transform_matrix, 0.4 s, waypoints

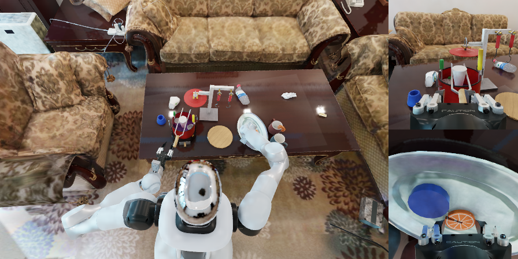R 684 -429 15, 46 -39 -80, 66 76 0, 57. L 432 186 259, 94 -17 -31, -18 -98 0, 39. Camera -91 8 1405, 48 2 -87, 6 -100 1
right matrix: -0.600 0.656 0.458 0.684 0.525 0.755 -0.393 -0.429 -0.604 0.004 -0.797 0.015; gripper: 0.057
left matrix: 0.302 -0.181 0.936 0.432 -0.054 -0.983 -0.173 0.186 0.952 0.002 -0.306 0.259; gripper: 0.039

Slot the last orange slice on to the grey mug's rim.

right matrix: -0.697 0.481 0.531 0.684 0.385 0.877 -0.288 -0.429 -0.604 0.004 -0.797 0.019; gripper: 0.016
left matrix: 0.301 -0.169 0.939 0.432 -0.048 -0.986 -0.162 0.186 0.952 0.004 -0.305 0.259
